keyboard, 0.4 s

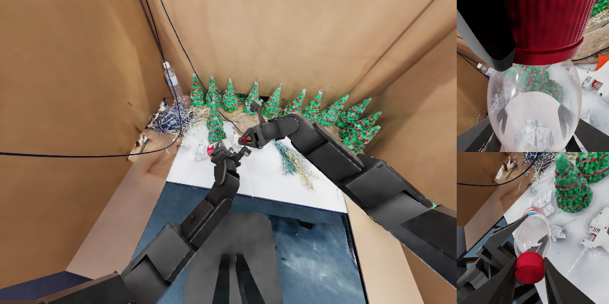R 54 383 267, -73 67 12, 57 50 66, 32. L -12 447 285, -5 20 98, 68 72 -11, 59. Base. Camera 589, 0 87 50, 100 0 0

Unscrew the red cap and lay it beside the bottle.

R> d1 w1 i33 q30 l6 x5 L> d1 x6
